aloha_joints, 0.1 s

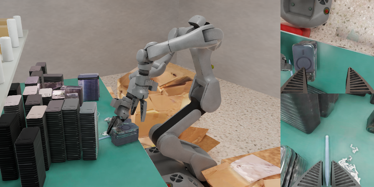R joints -33 13 -38 -61 49 -53 -46, 644 141 26, 57 15 -81, 25 -97 0, 19. L joints -52 58 135 -100 15 -37 -57, 521 295 183, 17 4 -99, -22 98 0, 96. Camera 1012 1684 855, -32 -88 -34, -94 34 0
[-0.908, 1.016, 2.357, -1.741, 0.266, -0.646, -0.996, 0.80, -0.574, 0.231, -0.670, -1.066, 0.861, -0.929, -0.798, 0.16]

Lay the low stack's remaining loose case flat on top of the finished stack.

[-0.908, 1.016, 2.358, -1.741, 0.266, -0.646, -0.996, 0.80, -0.579, 0.231, -0.670, -1.072, 0.861, -0.930, -0.801, 0.19]
